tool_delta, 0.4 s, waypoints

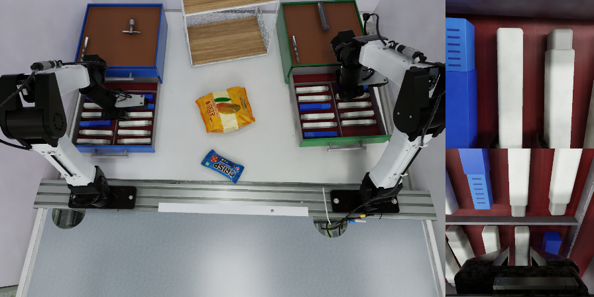R 417 828 505, 31 95 2, -6 0 100, 28. L -331 870 452, 31 95 -1, 2 -1 -100, 27. Camera 898, 0 94 35, 100 0 0

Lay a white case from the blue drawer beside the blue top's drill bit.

R501503500499500500499 L501495498503499501499
